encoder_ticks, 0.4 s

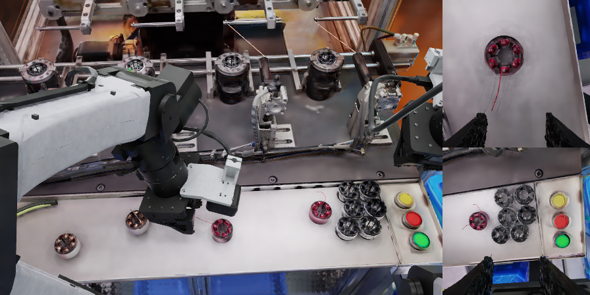R joints -3 57 60 -79 -4 8, 176 -217 181, 24 7 -97, -17 -98 -11, 37. L joints -26 81 47 -57 16 78, 171 87 62, -13 -25 -96, -97 25 6, 45. Camera -117 56 622, 60 -3 -80, -6 -100 0
2019,2697,2732,1148,1999,2135,37,1752,2966,2588,1403,2230,2931,45

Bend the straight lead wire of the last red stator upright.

2019,2697,2732,1148,1999,2135,37,1730,3021,2616,1429,2224,3101,45
